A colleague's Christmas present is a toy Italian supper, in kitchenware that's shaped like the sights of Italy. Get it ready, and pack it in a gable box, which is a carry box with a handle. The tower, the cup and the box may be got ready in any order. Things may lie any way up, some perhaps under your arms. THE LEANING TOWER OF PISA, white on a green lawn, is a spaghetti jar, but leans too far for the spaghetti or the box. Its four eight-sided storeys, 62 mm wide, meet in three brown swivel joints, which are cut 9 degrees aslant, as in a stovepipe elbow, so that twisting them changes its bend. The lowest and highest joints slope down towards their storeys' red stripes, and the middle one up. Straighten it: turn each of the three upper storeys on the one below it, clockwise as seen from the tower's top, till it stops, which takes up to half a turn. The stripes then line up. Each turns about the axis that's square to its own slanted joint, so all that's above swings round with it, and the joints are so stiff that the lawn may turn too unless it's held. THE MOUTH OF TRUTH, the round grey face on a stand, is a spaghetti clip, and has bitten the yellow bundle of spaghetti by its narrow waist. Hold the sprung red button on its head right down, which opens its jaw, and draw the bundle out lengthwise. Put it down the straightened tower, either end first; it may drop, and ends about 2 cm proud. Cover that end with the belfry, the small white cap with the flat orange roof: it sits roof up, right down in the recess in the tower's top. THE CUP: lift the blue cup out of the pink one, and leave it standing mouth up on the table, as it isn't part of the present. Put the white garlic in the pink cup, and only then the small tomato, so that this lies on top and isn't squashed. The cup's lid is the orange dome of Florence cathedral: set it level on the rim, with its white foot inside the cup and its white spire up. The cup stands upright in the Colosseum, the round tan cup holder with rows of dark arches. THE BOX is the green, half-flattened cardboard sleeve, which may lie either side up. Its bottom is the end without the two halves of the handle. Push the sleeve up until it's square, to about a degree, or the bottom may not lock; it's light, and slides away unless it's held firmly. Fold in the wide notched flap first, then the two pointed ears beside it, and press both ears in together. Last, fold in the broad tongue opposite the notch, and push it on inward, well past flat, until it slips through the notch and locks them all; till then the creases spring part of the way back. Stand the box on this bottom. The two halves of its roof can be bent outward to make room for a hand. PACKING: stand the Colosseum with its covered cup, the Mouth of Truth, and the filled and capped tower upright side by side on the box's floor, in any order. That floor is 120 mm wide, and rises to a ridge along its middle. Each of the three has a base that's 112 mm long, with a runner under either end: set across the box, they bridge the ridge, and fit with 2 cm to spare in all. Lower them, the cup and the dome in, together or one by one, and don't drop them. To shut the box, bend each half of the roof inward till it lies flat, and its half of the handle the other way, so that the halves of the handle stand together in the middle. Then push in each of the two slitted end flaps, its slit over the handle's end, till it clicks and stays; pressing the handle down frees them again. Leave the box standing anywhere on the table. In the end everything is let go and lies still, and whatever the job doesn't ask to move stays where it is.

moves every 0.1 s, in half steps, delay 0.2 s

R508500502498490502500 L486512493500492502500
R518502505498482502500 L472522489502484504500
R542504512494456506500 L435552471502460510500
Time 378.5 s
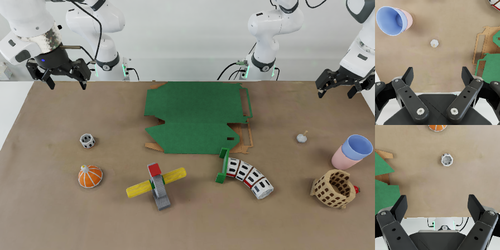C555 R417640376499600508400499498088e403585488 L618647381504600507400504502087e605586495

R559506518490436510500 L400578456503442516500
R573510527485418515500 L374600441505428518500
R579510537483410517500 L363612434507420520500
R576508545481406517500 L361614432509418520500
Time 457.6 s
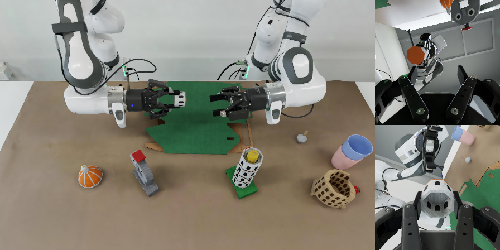C555 R500660387599504512500594465047e406589475 L518657381401510490507474404075e608589487

R505488466508504492490 L484498505491498516500
R505490468506504492490 L492492494496496512500
R505492470506502492490 L496492490498496512500
R503496474504502494490 L496492490498496510500
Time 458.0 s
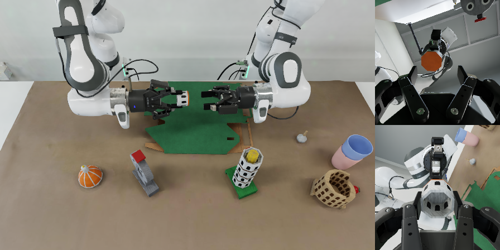C555 R500659386599503511501594467047e406590474 L515659386400504492506469405075e608589487

R503500480504500496490 L496492492498496510500
R500502488 L494494492500496508500
R500500494 L494498496500498506500
L496500498
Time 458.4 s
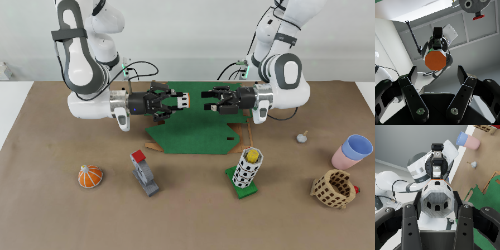C555 R501659383599500510503595469047e406591472 L515658385400501490509469405075e610589486

R498498504
R498498506
R498498506
R498498506
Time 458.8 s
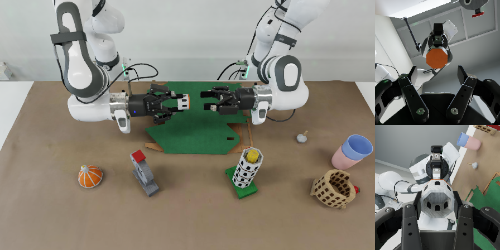C555 R501659382599499511504595470047e405592470 L514658385400498490510469405075e611590484

R498498506
R498498506
R498498506
R498498506
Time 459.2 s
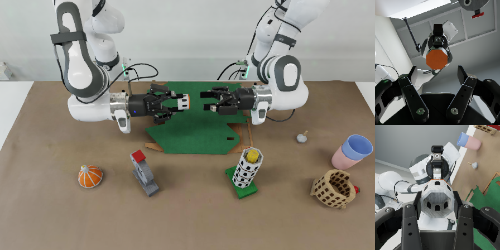C555 R501659382599499511504595470047e405592470 L514658385400499490510469405075e611590484

R498500506 L494500500
R498500506 L486500499
R498502506 L466500499
R498504504 L450500496500500498500
R498506504 L438500496500502498500
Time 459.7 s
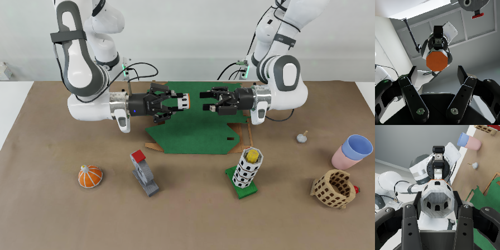C555 R501658382599499511504595469047e405591471 L513658384401500490510469405075e611590484

R498506504 L434500493
R498506504 L448498492
R498504502 L464498491
L484498489
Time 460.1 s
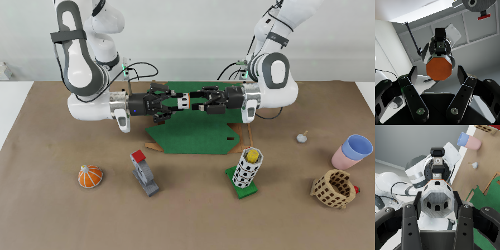C555 R501659383599500511504595470047e405591471 L503659385401504491508468406075e610591482

L498500488
L504500490
L504500492
L504500492
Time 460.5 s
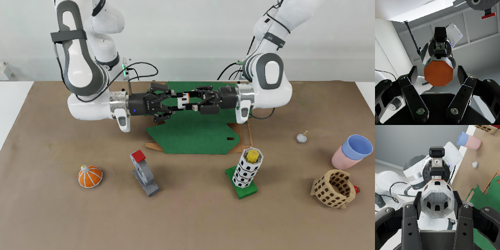C555 R501658383599500511504595470047e405591471 L500658384400502491508469405075e611592480

L502500494
L502500494
hold
hold
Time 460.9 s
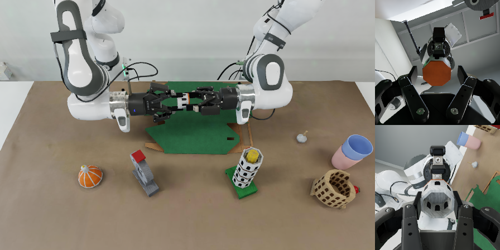C555 R501659383599500511503595470047e405591471 L501659384400502490509469405075e612592479

hold
L500500502500502498460
L500500504500502498460
L500500504500502496460
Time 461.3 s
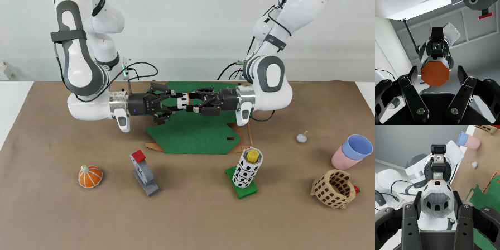C555 R501659383599500511503595470047e405591471 L501658383400500490509469405075e612593478

L500502504500502496460
R506500504 L502498500500500498460
R506500504 L502498500500500498460
R506500504 L502498500500500498460
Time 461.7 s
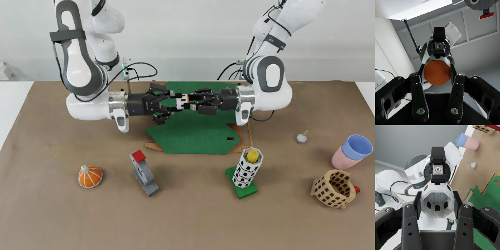C555 R500659382599500510503595469047e405591471 L500659383400500491509469405048e612593478

R506500504
R506500504
R506500504
R506500504
R506500504
R506500504
R506500504
R506500504
R504500504
R504500504
R504500504
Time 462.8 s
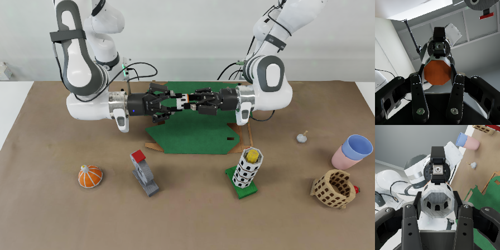C555 R500659382599500510503595469047e405591471 L501659384400501491508469405048e612593478

R504500504
R504500504500500498528
R504500504500500498528
R504500504500500498528
R502500500500500498521
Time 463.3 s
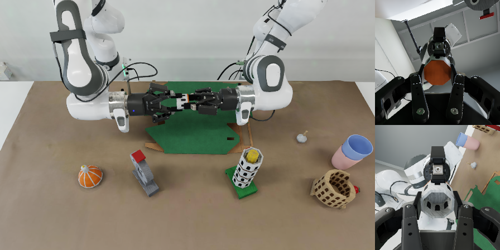C555 R500659383599500510503595469054e405591471 L501659383400501491508469405048e612593478

R494498492500502498509 L502504504
R489496486 L502508506
R487496485 L502508506
R488496488 L502508506
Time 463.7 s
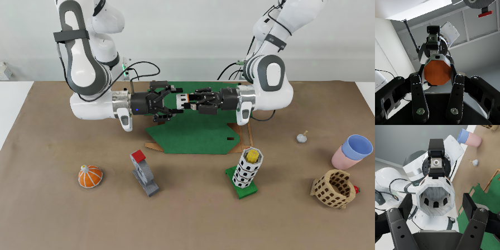C555 R502659384599500512503595470075e406591471 L501658383400501491508468406048e612593478

R492496490 L502506506
R496496494 L502504504
R500496496
R502498498
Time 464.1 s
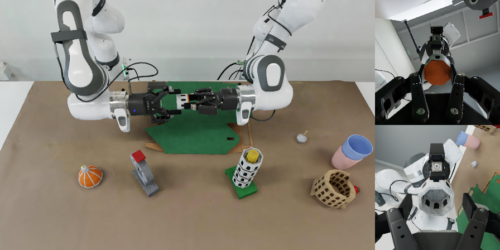C555 R500659383599500511503595470075e405591471 L501659383400502491508469405048e612592478

hold
hold
hold
hold
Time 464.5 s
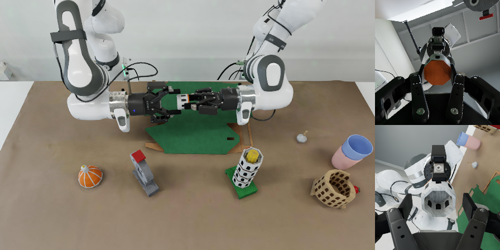C555 R500659383599500510504595470075e405591471 L501659384400502491508469405048e612592479

R492500498 L508498500
R480500497 L518496503
R452502492 L545484488493504484490
R426502491 L567472473483506463490
R423518513485500515500 L580456453470512439490
R430534537473500531500 L585440437463514420490
R471550575454502548500 L583436425457516412490
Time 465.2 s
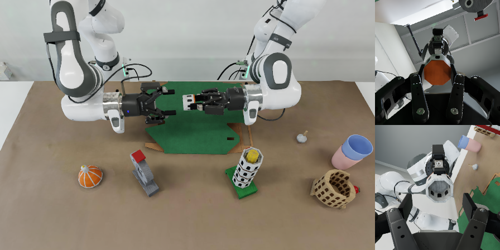C555 R493658380600499509504595468075e404590473 L509657381401513493502463407048e609590483

R506556602441504562500 L583438417456520410490
R529562623433504569500 L588454407457524412490
R537564636431502575500 L592466398461528416490
R533566637431498577500 L593486388467536423490
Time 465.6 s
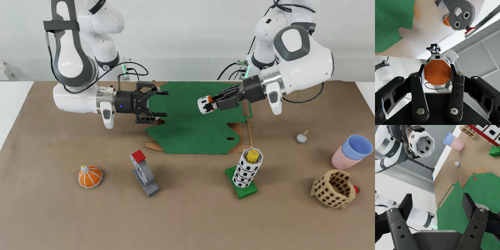C555 R492666387598521504485583446075e405587484 L523649372419559496469452418048e604588488

R523568633431494579500 L591502384475542429490
R515566625433488579500 L591526378485548431490
R513564615435484579500 L589546371491550432490
R512562609439480580500 L581564371497550434490
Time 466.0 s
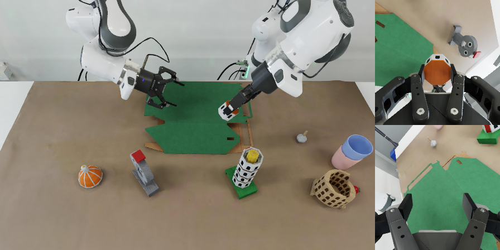C555 R500676406584554494462551423075e410584507 L539645361456589494434463435048e605592479

R514558603443478580500 L575576373501550434490
R516554599449476578500 L554574392504542448490
R520550595453476578500 L536570409506534462490
R520548591457474578500 L517562433505524480490
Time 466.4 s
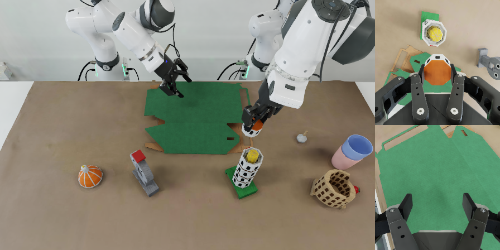C555 R506687424558581486462510408075e414586523 L554648348492600497412491452048e603604461

R517546583459472580500 L510554450504516490490
R515542573461472579500 L508548462504512496490
R517536565463472577500 L509546470502512496490
R516520543470480561500 L507546474502512496490
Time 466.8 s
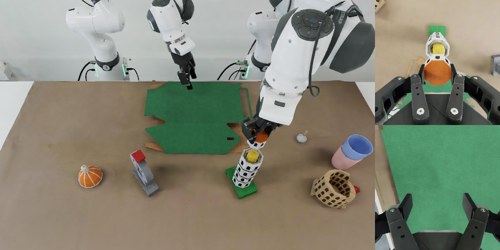C555 R511697442526594478483483403075e420591533 L555650343499600499410499457048e597613451

R513508525474486547500 L503550476502512496490
R508492500479494527500 L499550478504508498490
R505484486483500515500 L497544480504506500490
R503480480486502507500 L495532486
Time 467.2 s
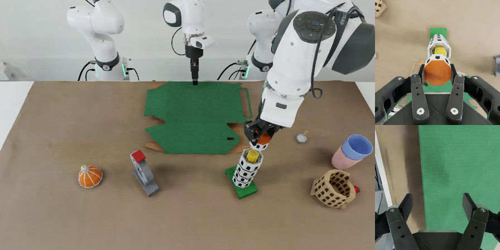C555 R513703451504596472501472404075e427596541 L556652342501600499408500461048e596615450

R503482480488504506500 L498516492
R505482482488504506500
R507482484488504506500 L504490504
R506484488490502504500 L504488506
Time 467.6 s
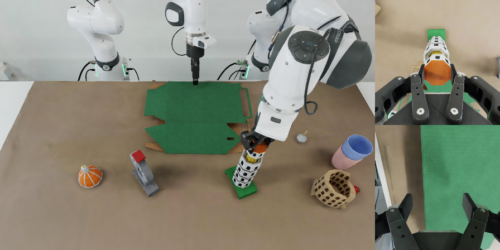C555 R513702450502596471501470404075e428597543 L555657339500600500407500462048e595618447

R504488492492502502500 L502492508
R500494496494502502500 L502494508
L502496508
L502498506
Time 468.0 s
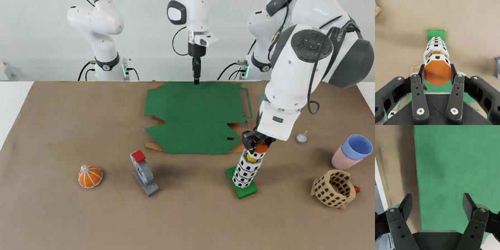C555 R514700448501594467501467406075e429598544 L556656339499600500408499462048e595619447

L502498506
L502502504
L502502504
L502504504
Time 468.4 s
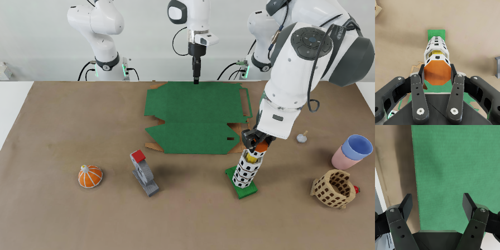C555 R513700448500594465500465406075e429600545 L556655340500600500407500462048e595618447

L502504502
R502502502
R502502502 L504500498
R502502502 L504500498
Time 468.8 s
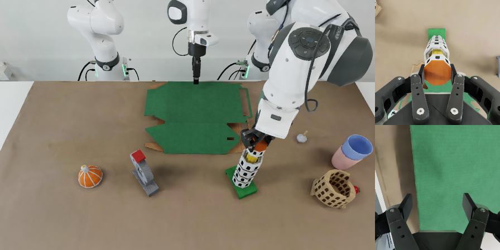C555 R513700448500594465500465406075e429600545 L555656340500600500407501463048e595618448

R502502502
R502502502
R502502502 L496500498
R502502502 L494500498
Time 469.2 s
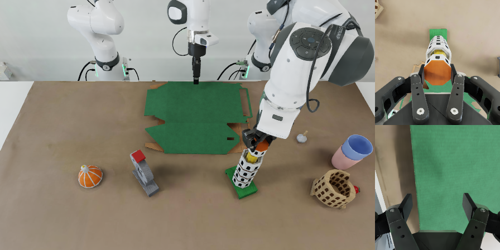C555 R513700448500594465500465406075e429600545 L557656340501600500407501462048e595617448

R502502502 L494500498
R502502502 L496500498
L496500500
L496500500
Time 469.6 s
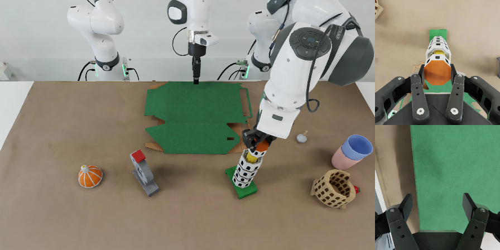C555 R513700448500594465500465406075e429599545 L556656340501600500407501462048e595617448

L496500500
hold
hold
hold
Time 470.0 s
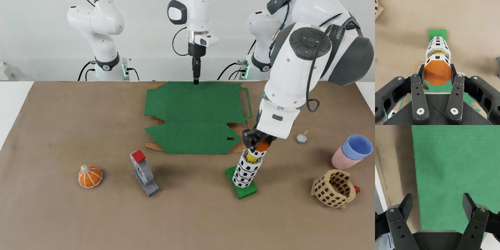C555 R513700448500594466500466406075e429599544 L556656340501600500407501462048e595617448

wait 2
L496504502504498502490
L496510504508498502490
L496510504508498502490
L496508500506498504490
L496508496
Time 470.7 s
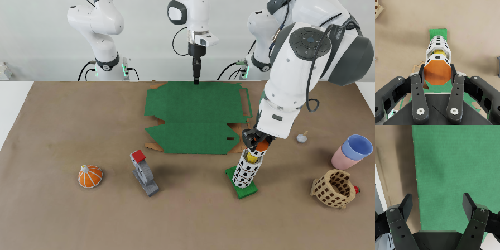C555 R514700448501594466500466406075e429599544 L556656341501600501407501462048e595618448

L498508496
L498506496
L498506496
L498504498
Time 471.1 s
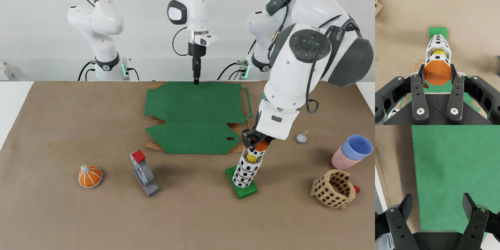C555 R514700448501594466500466406075e429599544 L556657341500600502408501462048e595619447

L498504498
L498504498
L498504500
L500510502
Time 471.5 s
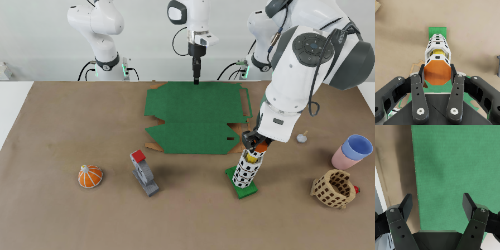C555 R514700448501594466500466406075e429599544 L556657340499600503408500461048e594620446

L500516502
L502524502
L504530500
L506532502
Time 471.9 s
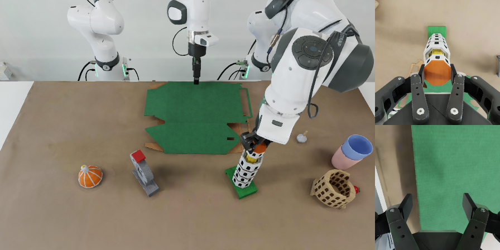C555 R514700448501594466500466406075e429599544 L555659340498600504408500462048e594621446

L510530504
L510522506
L510514510
L510504512
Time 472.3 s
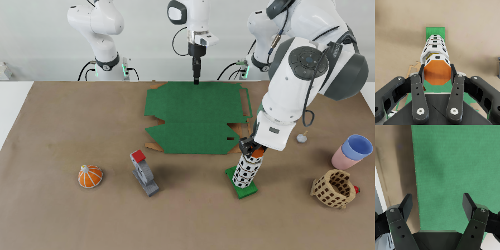C555 R514700448501594466500466406075e429599544 L555664339497600504408499462048e596620446

L508498512
L508496512
L508494512
L510494512
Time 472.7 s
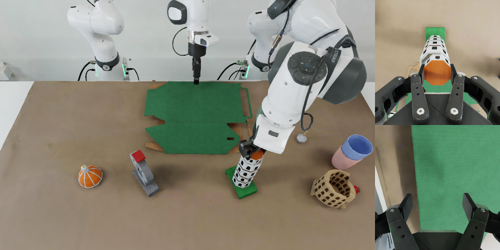C555 R514700448501594466500466406075e429599544 L555665339497600504408499461048e597620446

L507498514
L503508518
L495522518504504494490
L491532516506504494490
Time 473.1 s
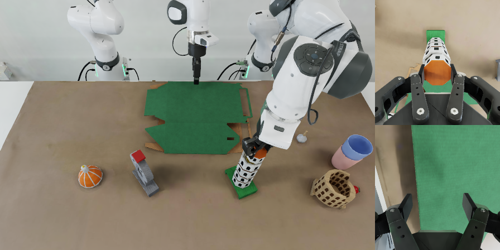C555 R514700448501594466500466406075e429599544 L557661339497600500408498460048e598617448

L490534510506502496490
L494530504
L498524498
L502520494
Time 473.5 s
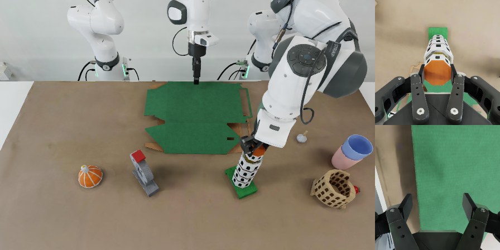C555 R514700448501594466500466406075e429599544 L556665341499600503408501461048e599616449

L504520494
L502518496
L502518498
L502520498
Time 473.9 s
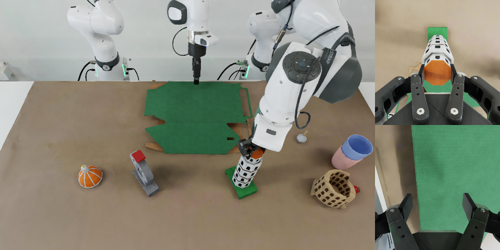C555 R514700448501594466500466406075e429599544 L556667341499600503408501461048e599616449

L502522498
L502522498
L502520498
L502520498
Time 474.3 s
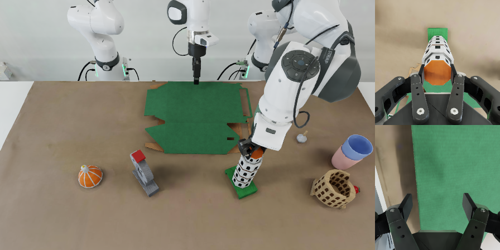C555 R514700448501594466500466406075e429599544 L556667341500600502408501461048e600615450

L502520496
L502520496
L502520496
L502520496
L502520496
L500510498502500500490
L500500500
L500500500500500500527
L500500500500500500527
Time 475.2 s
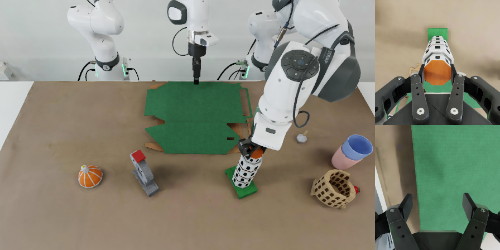C555 R514700448501594466500466406075e429599544 L556667341500600502408501461048e600614450

L500500500500500500527
L500500500500500500523
L500498500500500500510
L500496498
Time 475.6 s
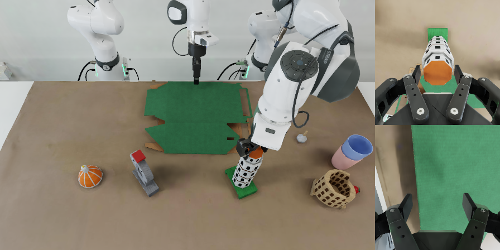C555 R514700448501594466500466406075e429599544 L556668341500600502408501461075e600614450

L500496498
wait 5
L500486498
L500474498498500502500
L492438504492502504500
L482408509488504504500
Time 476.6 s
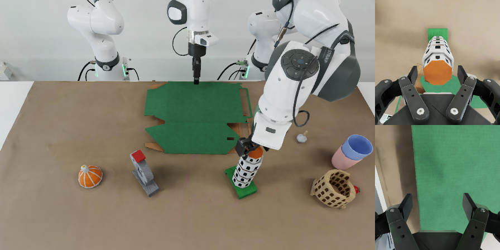C555 R514700448501594466500466406075e429599544 L556666340500600501408500460075e600613451

L439402536484512503500
L402408556482518503500
L381480569488524502500
L381550575496528496500
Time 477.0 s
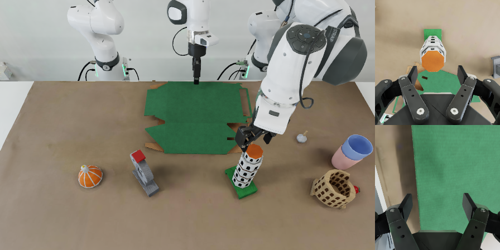C555 R514700448501594466500466406075e429599544 L549652343496600493407493463075e599609454

L401620566502526494485
L418660555506526492485
L434678543508524494485
L444678538506524494500
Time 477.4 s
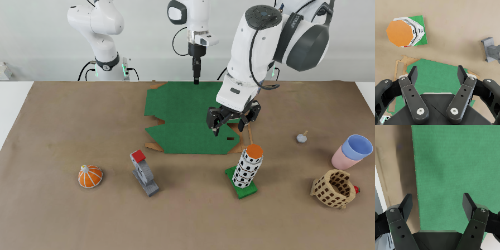C555 R514700448501594466500466406075e429599544 L531661353496600493403494476061e597605460

L447676530506526494500
L447676526504528494500
L447672520504530492500
L447668518502530492500
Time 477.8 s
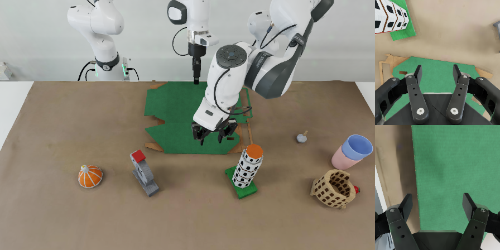C555 R514700448501594466500466406075e429599544 L523687360497600499401497484060e595607457

L456634510500526494500
L464602503500522496500
L480558493498518496500
L490528488496514496500
